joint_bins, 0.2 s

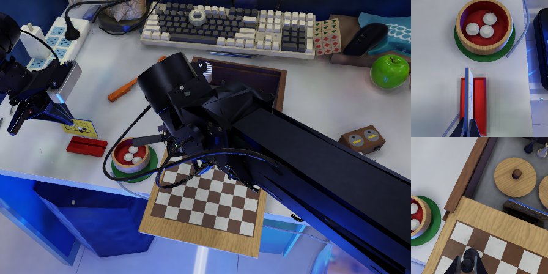R joints 47 117 101 -40 17 23, 402 43 145, 57 19 -80, 31 -95 0, 10. L joints 8 133 120 -83 33 105, 440 282 93, -3 -57 -82, -100 5 0, 3. Camera 75 -28 605, 57 8 -82, 13 -99 0

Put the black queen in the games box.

128 128 136 120 128 128 0 128 128 128 128 128 128 0
